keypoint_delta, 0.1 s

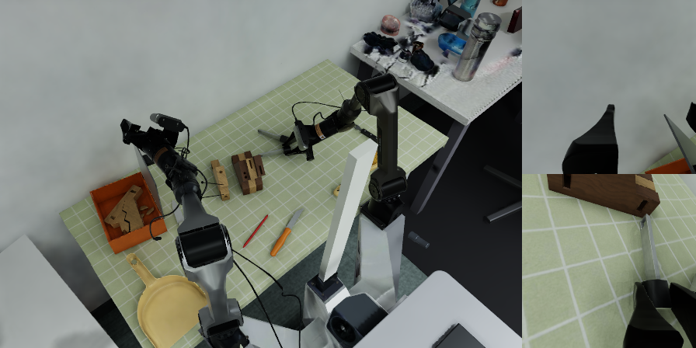R 92 1123 969, -76 65 2, -27 -34 90, 28. L -320 817 777, -62 10 78, 57 73 37, 77. Camera 1147, 0 79 61, 100 0 0

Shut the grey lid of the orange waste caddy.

R500500500497496510503504490 L532518508478496493507465498
